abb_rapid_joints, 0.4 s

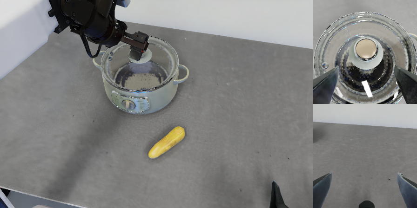R joints 2 0 1 -13 -8 -2, 237 -270 118, 95 17 -25, 17 -99 -2, 87. L joints -15 104 105 -53 0 0, 466 171 235, 58 -16 -80, -27 -96 0, 74. Camera 65 1 604, 54 13 -83, 23 -97 0
T_ROB_R: MoveAbsJ [2.4,0.4,0.8,-12.6,-8.4,-1.5], vmax, fine, tool0;
T_ROB_R: g_MoveTo 87.0;
T_ROB_L: MoveAbsJ [-15.4,104.0,105.2,-52.6,0.5,0.1], vmax, fine, tool0;
T_ROB_L: g_MoveTo 74.4;

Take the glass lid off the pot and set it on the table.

T_ROB_L: MoveAbsJ [-15.2,109.2,113.7,-58.4,0.5,0.2], vmax, fine, tool0;
T_ROB_L: g_MoveTo 73.6;
